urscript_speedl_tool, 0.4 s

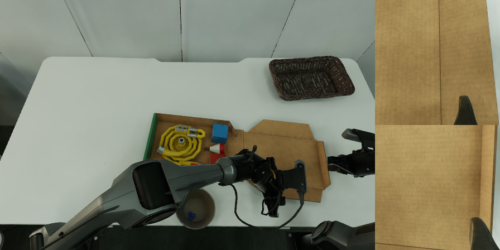R 462 682 227, -16 96 21, 97 19 -12, 24. L 277 694 152, 56 82 -10, -14 -3 -99, 47. Camera 750, 0 87 49, 100 0 0

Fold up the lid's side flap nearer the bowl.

speedl(in_tool([-0.002, -0.003, 0.031, -0.14, -0.01, -0.02]), a=5) # right
rq_move(194) # right
speedl(in_tool([-0.014, -0.007, 0.016, 0.06, -0.01, 0.04]), a=5) # left
rq_move(120) # left
